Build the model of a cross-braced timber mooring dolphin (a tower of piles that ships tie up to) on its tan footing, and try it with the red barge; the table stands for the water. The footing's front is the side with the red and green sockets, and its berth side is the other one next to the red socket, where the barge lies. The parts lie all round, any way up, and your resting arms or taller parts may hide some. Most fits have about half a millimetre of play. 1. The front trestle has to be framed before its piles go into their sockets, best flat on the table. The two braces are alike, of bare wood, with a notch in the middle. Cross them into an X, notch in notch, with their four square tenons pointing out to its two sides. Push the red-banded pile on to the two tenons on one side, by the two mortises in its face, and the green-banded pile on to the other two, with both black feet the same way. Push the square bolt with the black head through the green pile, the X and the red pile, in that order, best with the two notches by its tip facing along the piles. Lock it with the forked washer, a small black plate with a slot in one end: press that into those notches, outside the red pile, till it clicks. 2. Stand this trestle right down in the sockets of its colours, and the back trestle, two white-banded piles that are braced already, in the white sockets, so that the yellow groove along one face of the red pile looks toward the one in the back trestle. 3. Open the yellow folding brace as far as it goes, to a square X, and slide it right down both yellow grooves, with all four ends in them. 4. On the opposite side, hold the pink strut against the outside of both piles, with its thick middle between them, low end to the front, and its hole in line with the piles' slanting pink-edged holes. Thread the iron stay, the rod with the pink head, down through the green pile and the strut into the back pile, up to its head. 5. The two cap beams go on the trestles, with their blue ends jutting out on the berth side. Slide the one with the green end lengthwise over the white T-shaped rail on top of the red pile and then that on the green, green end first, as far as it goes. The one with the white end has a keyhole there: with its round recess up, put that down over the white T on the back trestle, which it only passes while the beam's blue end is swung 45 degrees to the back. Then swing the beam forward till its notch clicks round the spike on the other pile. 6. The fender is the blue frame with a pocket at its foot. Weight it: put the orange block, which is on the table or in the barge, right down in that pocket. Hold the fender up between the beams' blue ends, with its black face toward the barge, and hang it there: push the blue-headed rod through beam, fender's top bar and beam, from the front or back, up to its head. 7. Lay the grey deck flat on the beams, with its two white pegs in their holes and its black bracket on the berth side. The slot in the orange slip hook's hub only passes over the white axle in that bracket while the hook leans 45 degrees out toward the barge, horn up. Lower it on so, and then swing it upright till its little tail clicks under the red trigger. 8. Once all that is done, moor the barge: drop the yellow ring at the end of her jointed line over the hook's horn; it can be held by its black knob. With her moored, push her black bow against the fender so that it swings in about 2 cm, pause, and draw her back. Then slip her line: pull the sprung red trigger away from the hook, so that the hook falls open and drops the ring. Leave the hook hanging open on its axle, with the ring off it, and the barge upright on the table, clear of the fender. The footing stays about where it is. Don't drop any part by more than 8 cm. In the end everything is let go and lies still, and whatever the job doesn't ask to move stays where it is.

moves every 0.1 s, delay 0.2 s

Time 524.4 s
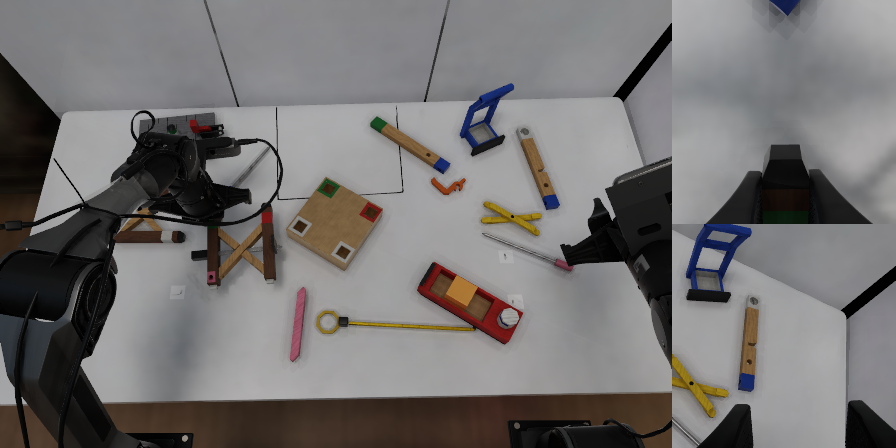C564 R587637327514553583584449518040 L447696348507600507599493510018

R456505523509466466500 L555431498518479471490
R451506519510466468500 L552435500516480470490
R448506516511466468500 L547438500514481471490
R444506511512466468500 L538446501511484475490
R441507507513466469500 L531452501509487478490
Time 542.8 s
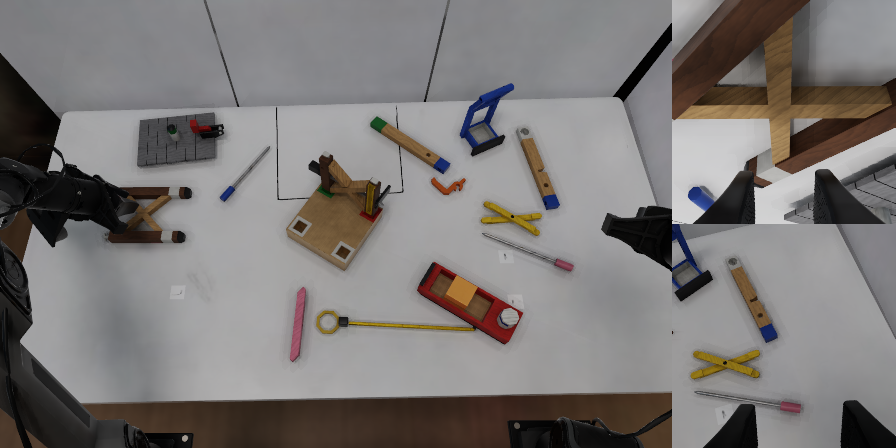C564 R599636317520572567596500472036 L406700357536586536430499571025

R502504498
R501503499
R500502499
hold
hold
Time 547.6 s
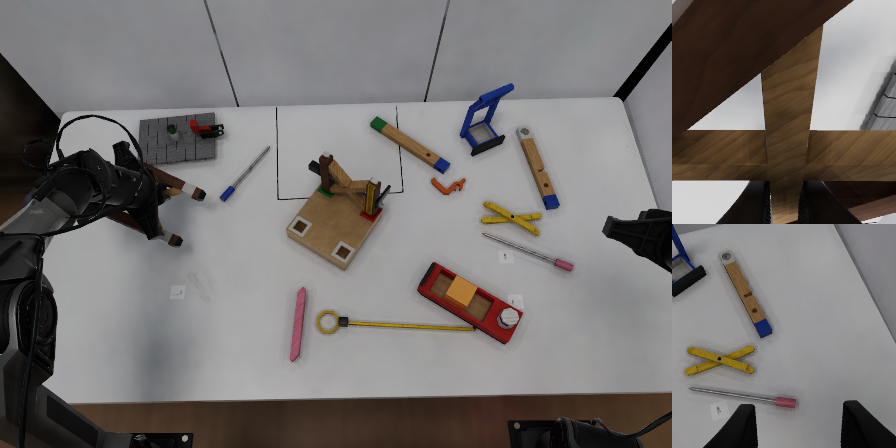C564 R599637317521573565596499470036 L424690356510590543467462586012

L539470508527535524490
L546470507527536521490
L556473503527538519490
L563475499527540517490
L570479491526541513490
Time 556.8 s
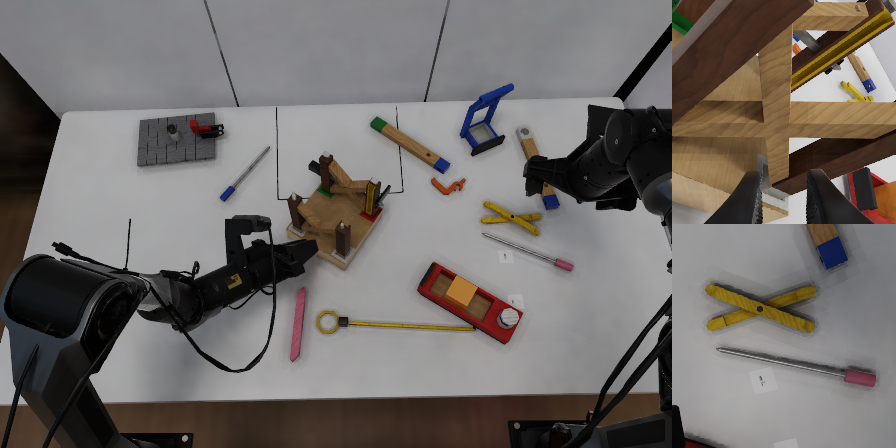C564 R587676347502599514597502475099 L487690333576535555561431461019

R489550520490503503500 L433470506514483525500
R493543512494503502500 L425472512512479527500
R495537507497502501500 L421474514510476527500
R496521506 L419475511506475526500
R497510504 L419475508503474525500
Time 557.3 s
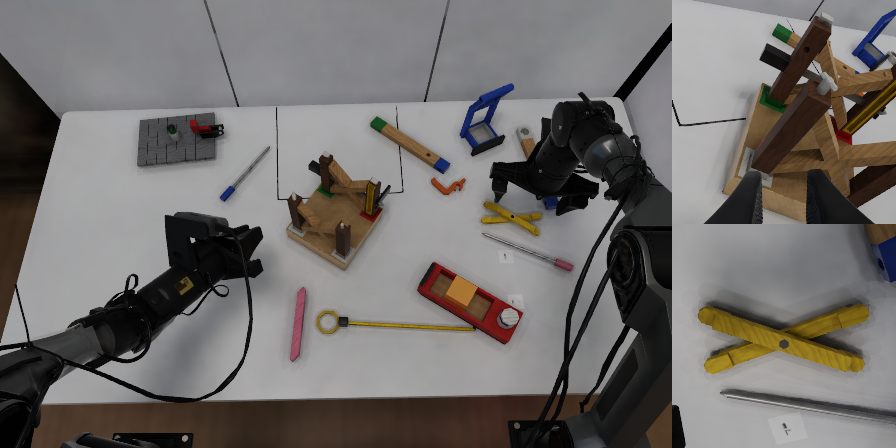C564 R584697354500600499596500472099 L462674335549542576586462466019

R497503501 L419472501499473522500
R498501500 L421467496497473519500
R498501500 L425465484493474515500
R498501500 L430464475490475512500
R498501500 L440463465486477509500
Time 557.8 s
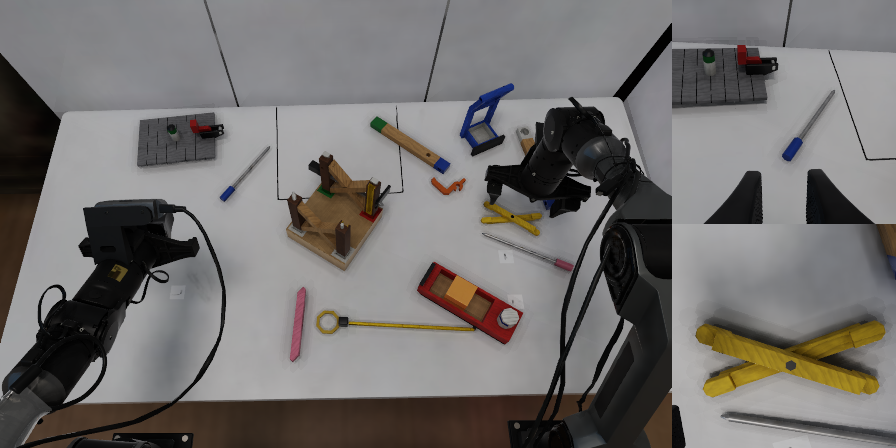C564 R584699355500600499596500472099 L430661334505551586599489500019

L446462457484478506500
L463465455484485502500
L477469456485490498500
L486472465487494496500
L488474473488495496500
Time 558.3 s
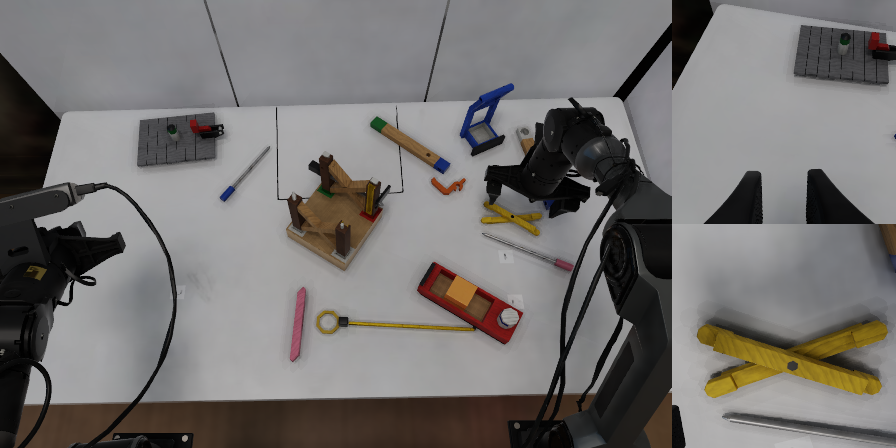C564 R583700355500600500596500471099 L411645318480566573596499527019

L492483485493497498500
L496492493496499499500
L497499498
L498499500
L497499500
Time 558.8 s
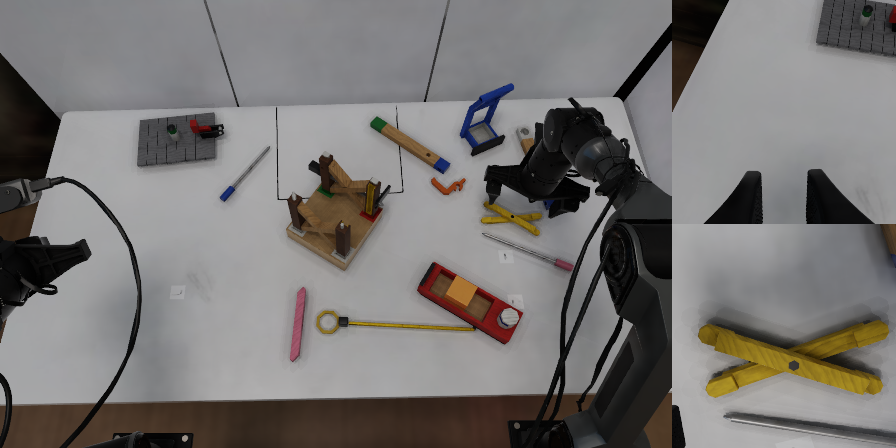C564 R583700355500600500596500471099 L409639311480573566595498531019

L497498500
L498499500
hold
hold
hold
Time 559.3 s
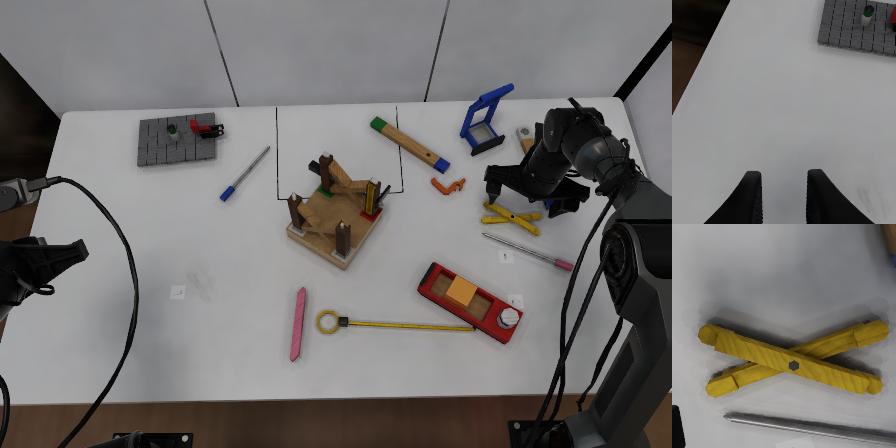C564 R583700355500600500596500471099 L408638311480573566595499531019

R500511501
R500521501
R500520501
R501519501
R501516502
R501515502
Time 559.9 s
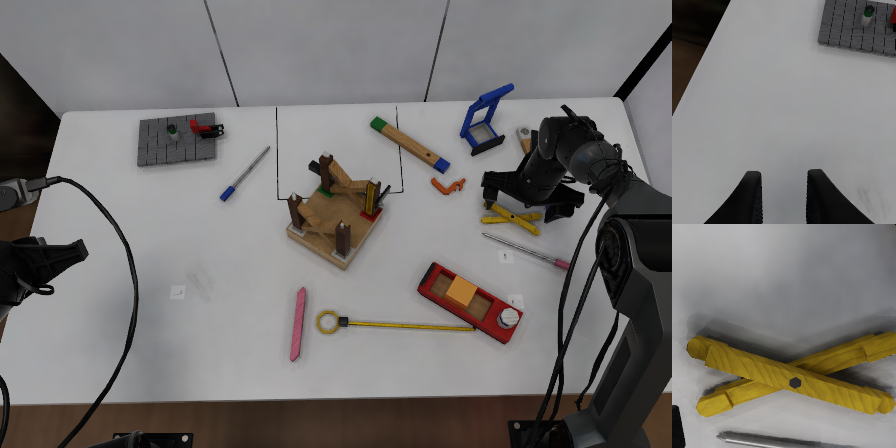C564 R583706355499600499596500471099 L408638311479573566595499531019

R501513501
R501508501
R501506501
R501507501
R501508500
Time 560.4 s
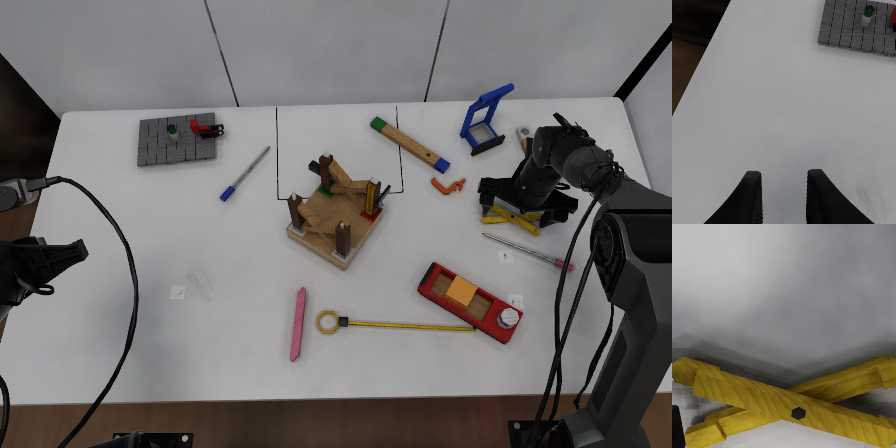C564 R583711355499600499596501471099 L408638311479573566595499531019

R501509500
R501508500
R501505500
R501503500
hold
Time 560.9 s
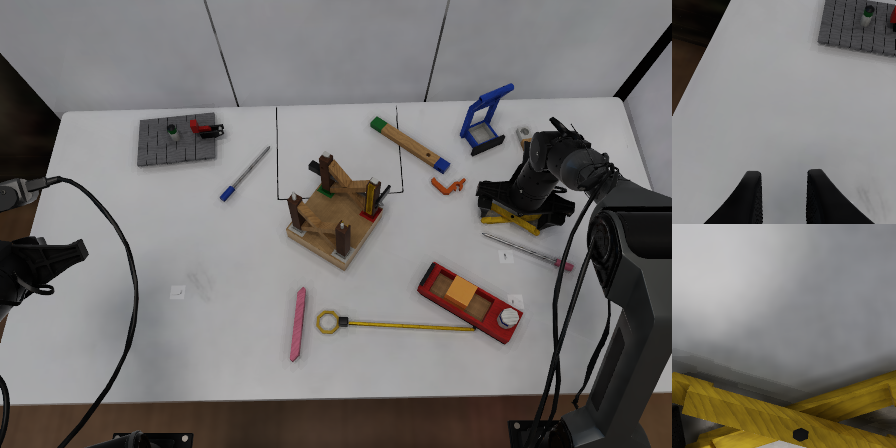C564 R583714355499600499596501471099 L408638311479573566595499531019

hold
hold
R501500500500499500460
R501500500500499500460
R500500500500499500460
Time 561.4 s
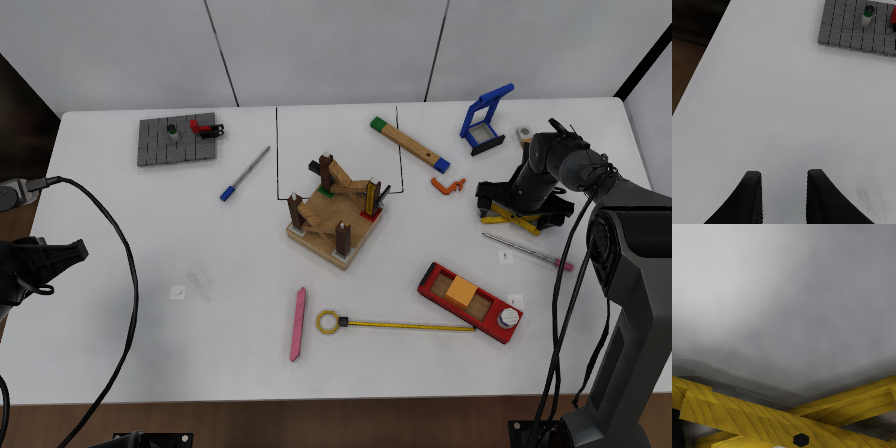C564 R583714355499600500596501471085 L408638311479573566595499531019

R500500500500499500460
R500500500500499500460
R500500499500499500464
R500500499500499500468
R500500499500500500468
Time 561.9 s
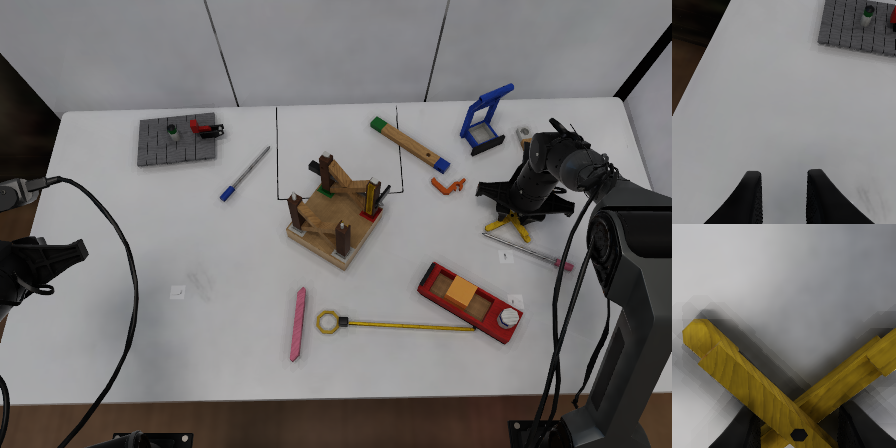C564 R583714355499600500596501471033 L408638311479573566595499531019

R500500499500500500468
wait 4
R500500499500500500515
R500500499500500500515
R500500500500500500512
R500499502
R500499502
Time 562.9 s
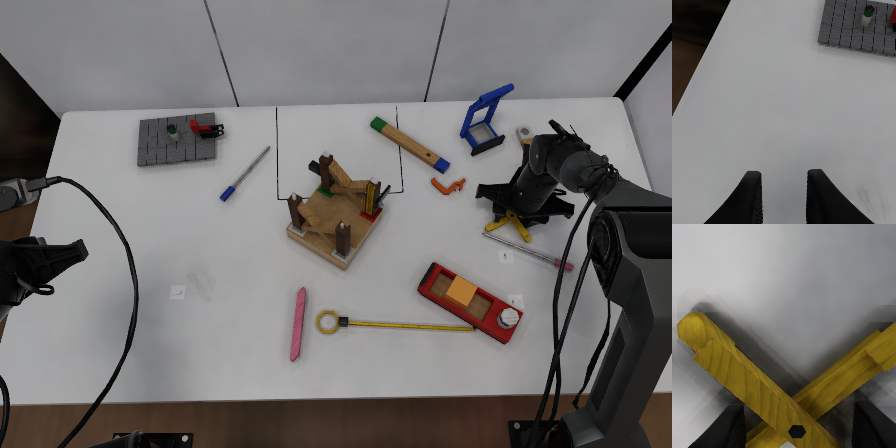C564 R583715355499600500596501472046 L408638311479573566595499531019

R500499502
R500499502
R500499502
R500491503
R500483503
R500477503
R500472502
R500467501502506502500
R500464499502512503500
R500461497503521505500
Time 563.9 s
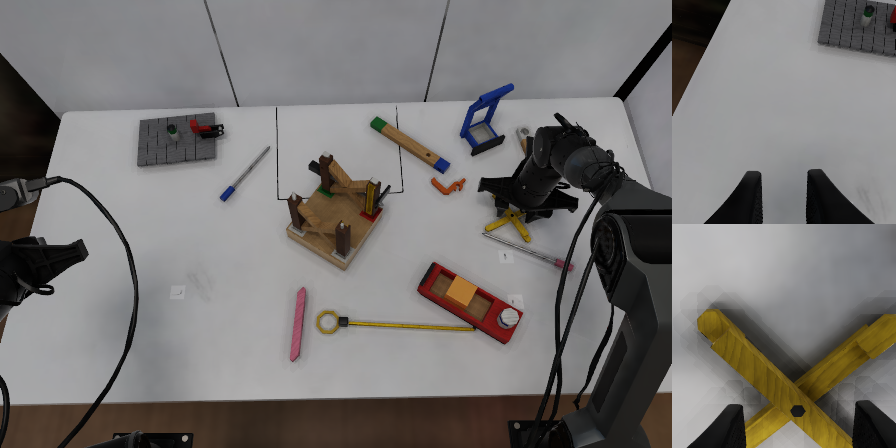C564 R583708355499600501596501471046 L408638311479573566595499531019

R503460494503529507500
R504462492504537509500
R505465488504542510500
R504472486503545511500
R504477486502547513500
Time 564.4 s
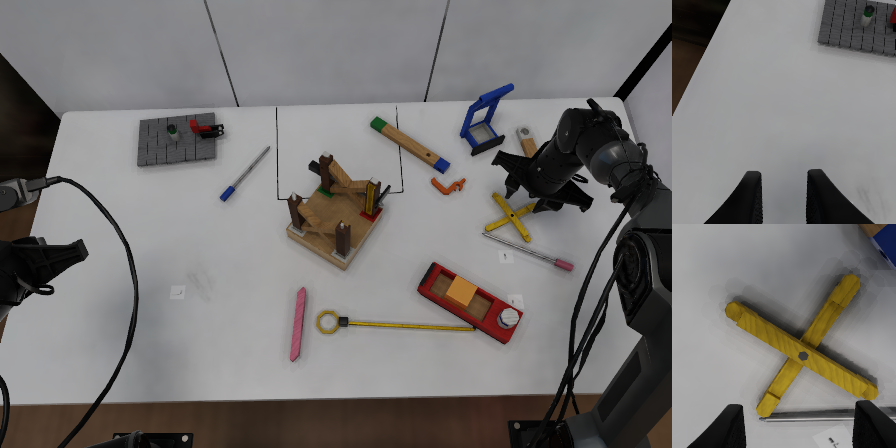C564 R583693354492599509577512438046 L408638311479573566595499531019

R504482487502548514500
R505485490502548515500
R504489493502548515500
R504492495502548516500
R503496496502547517500
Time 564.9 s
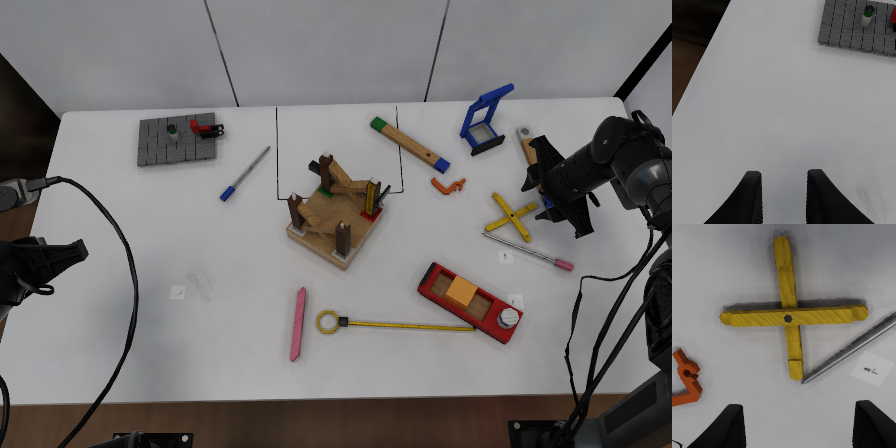C564 R585686348483597519520522405046 L408638311479573566595499531019

R503498498501547518500
R503501500501547519500
R503504502501546519500
R503509506500546520500
R503512509500545520500
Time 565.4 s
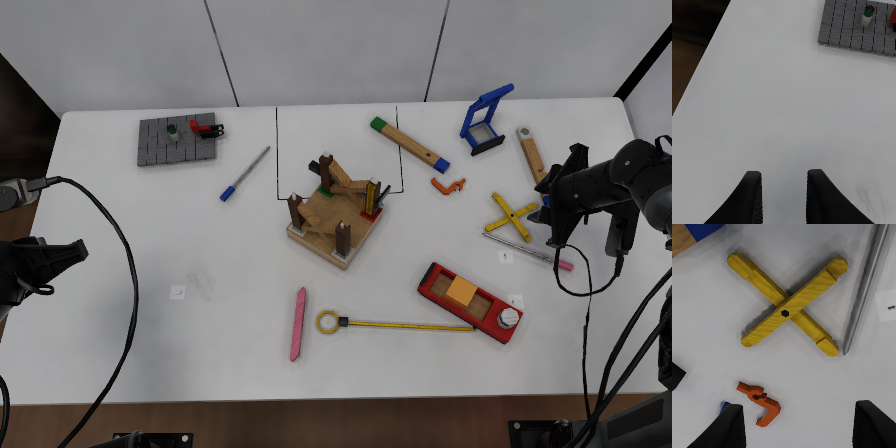C564 R585687347478592532454519414046 L408638311479573566595499531019

R501518513500541519500
R500526515499537518500
R498532517499525512500
R495534518500515507500
R496523512500506503500
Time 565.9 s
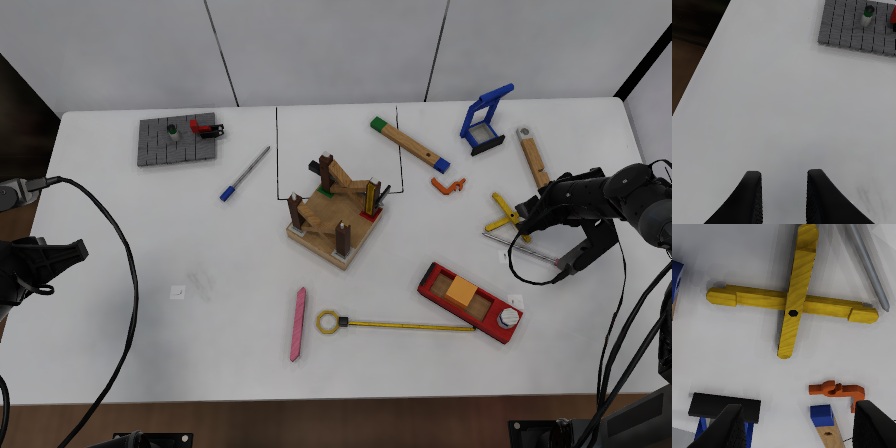C564 R584695352477587545413503451046 L408638311479573566595499531019

R497512505
R498504501
R499502500
R499502500
R499502500
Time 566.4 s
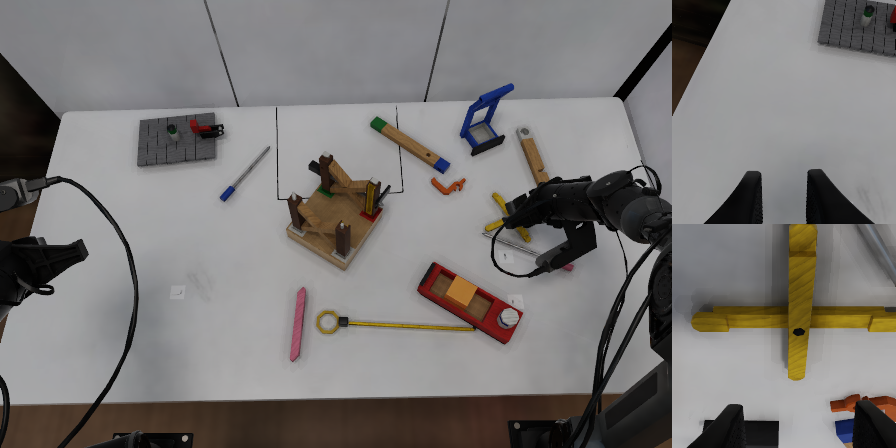C564 R583700355478586546411501455046 L408638311479573566595499531019

hold
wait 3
R497510504500500500495
R495518508500501500495
R496516508
R496514510
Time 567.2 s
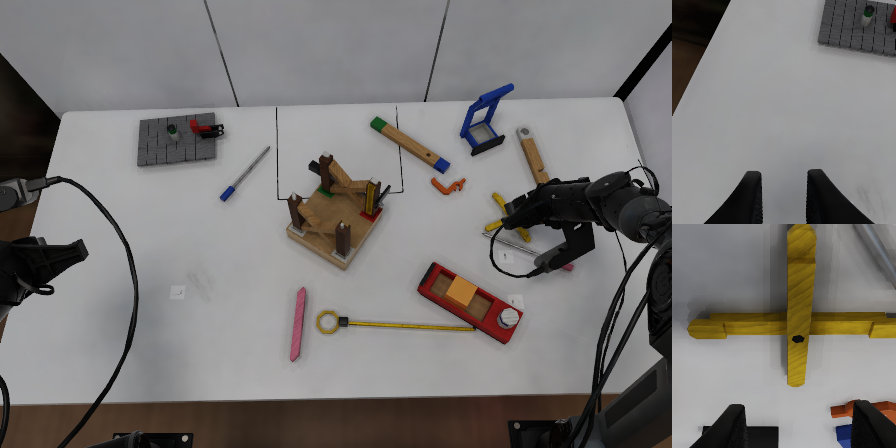C564 R582704355478586545410500456042 L408638311479573566595499531019

R497512511
R497512511
R497510510
R499505507
R499503507
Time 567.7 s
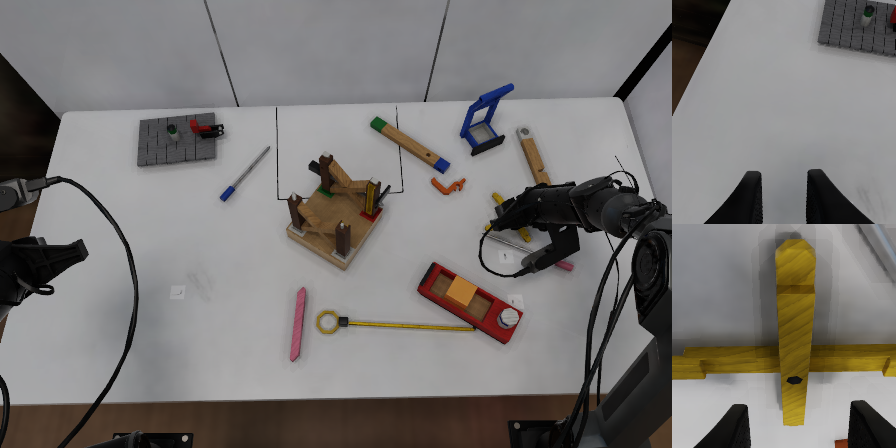C564 R580710358478587545410500456042 L408638311479573566595499531019

R499503507
R498504508
R498505508
R498505507
R499502506
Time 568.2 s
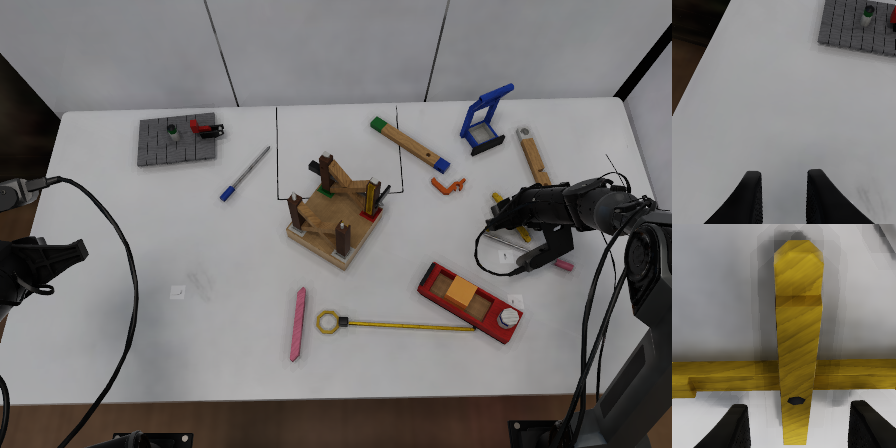C564 R580713359478587545410500456042 L408638311479573566595499531019

R500500505
R500499503
R500499503
R500499502
R500499502
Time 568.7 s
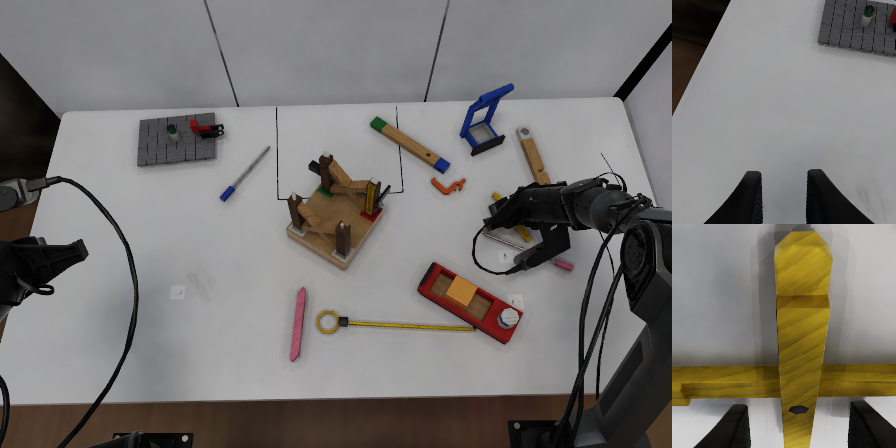C564 R579714360478586545410500456042 L408638311479573566595499531019

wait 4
R500499501500500500460
R500499501500500500460
R500500500500500500474
R500501499500500500491
R500501499500500500491
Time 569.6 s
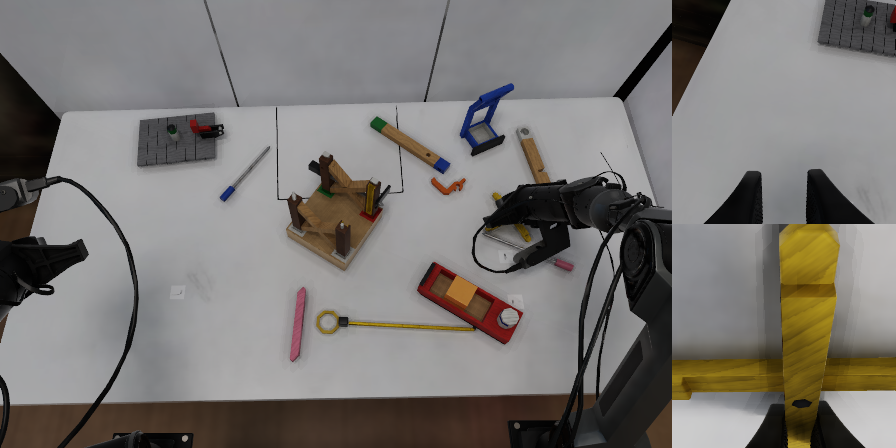C564 R579714361478586546410500456010 L408638311479573566595499531019

R500501499499500500491
hold
hold
hold
hold
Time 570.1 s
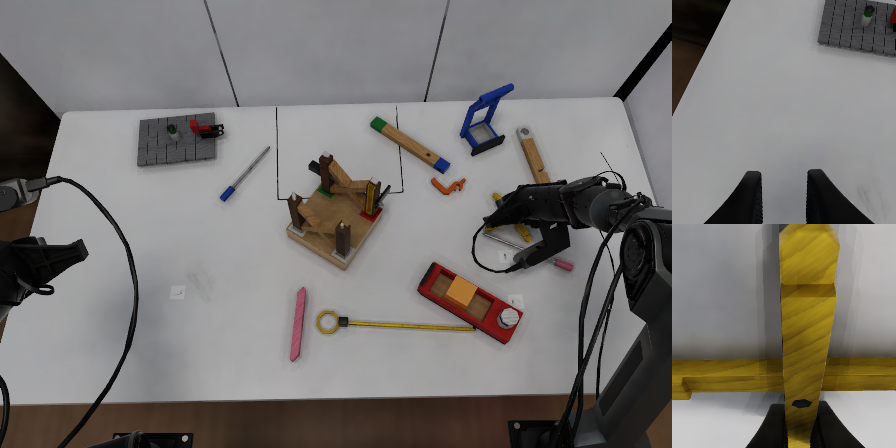C564 R579714361478586546410500457010 L408638311479573566595499531019

R500495500
R499490500
R499486500
R499481501
R498478501
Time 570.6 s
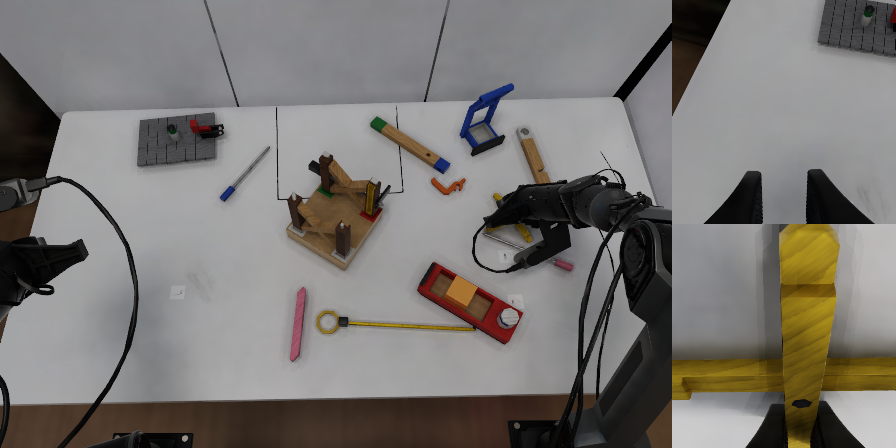C564 R580713361479587545410501457010 L408638311479573566595499531019

R497478500501498501491
R496479495502493496491
R494479491503489491491
R495478488504484485491
R496478486505481481491
